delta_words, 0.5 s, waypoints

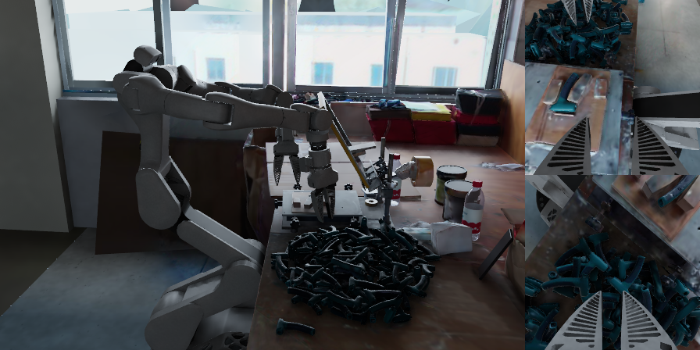R 214 716 1558, 13 99 -5, 83 -8 56, 31. L 100 712 1874, 3 84 -54, -100 0 -5, 73. Base. Camera 809, 0 34 94, 100 0 0

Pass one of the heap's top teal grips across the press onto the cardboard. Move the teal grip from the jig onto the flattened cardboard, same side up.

R down 1 near 1 tipaway 0 open 2 L right 1 away 1 tipaway 0 close 1 B525501500
